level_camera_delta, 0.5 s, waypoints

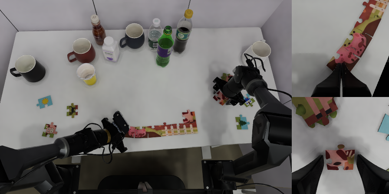R 344 835 317, -1 100 2, 70 2 -71, 61. L -72 834 161, 44 85 28, 57 -2 -82, 0. Camera 848, 2 94 35, 100 -2 0

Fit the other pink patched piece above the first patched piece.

R500500500499499500483 L497503498498500502500
